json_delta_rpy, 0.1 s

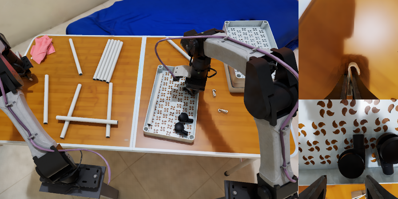R 370 -99 58, -2 -1 -100, 99 -15 -2, 44. L 395 653 18, 12 9 -99, 69 -72 2, 6. Camera -78 0 731, 49 10 -87, 11 -99 -5

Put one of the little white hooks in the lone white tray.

{"right": {"position": {"x": 1.9, "y": 4.1, "z": -4.9}, "rotation": {"roll": -0.1, "pitch": 0.2, "yaw": 0.8}, "grip": 0.48}, "left": {"position": {"x": 1.7, "y": 0.6, "z": 2.9}, "rotation": {"roll": 0.1, "pitch": -0.5, "yaw": 0.0}, "grip": 0.00}}
